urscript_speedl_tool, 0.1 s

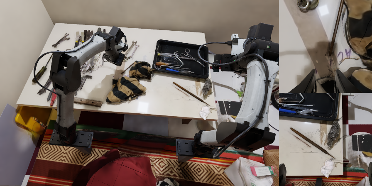R 373 552 438, 5 88 48, 100 -2 -7, 98. L -113 761 622, 15 96 23, 87 -1 -49, 25. Camera 863, 1 87 49, 100 -2 0

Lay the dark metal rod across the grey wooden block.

speedl(in_tool([0.000, 0.000, 0.000, 0.00, 0.00, 0.00]), a=5) # right
rq_move(0) # right
speedl(in_tool([0.016, 0.006, 0.047, -0.02, 0.01, 0.09]), a=5) # left
rq_move(190) # left
